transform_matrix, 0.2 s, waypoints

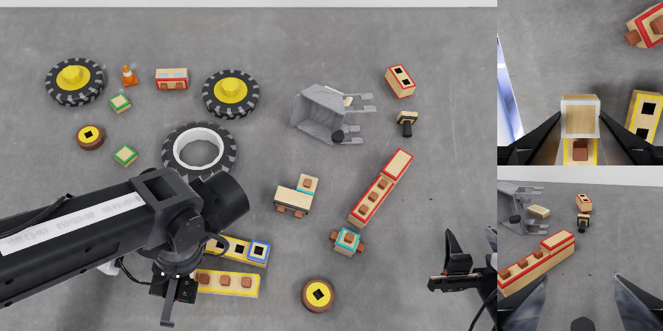R 239 -318 126, 94 6 -34, 7 -100 3, 54. L 191 95 75, 2 7 -100, 99 -13 1, 31. Camera -3 2 716, 51 0 -86, 1 -100 1
right matrix: 0.333 0.068 0.940 0.239 0.048 -0.997 0.055 -0.318 0.942 0.027 -0.335 0.126; gripper: 0.054
left matrix: 0.126 0.992 0.017 0.191 0.989 -0.127 0.073 0.095 0.075 0.008 -0.997 0.075; gripper: 0.031

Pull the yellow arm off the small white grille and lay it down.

right matrix: 0.338 0.251 0.907 0.247 0.152 -0.966 0.211 -0.295 0.929 0.066 -0.365 0.136; gripper: 0.053
left matrix: 0.049 0.999 -0.010 0.199 0.995 -0.050 -0.083 0.088 -0.084 -0.006 -0.996 0.096; gripper: 0.000
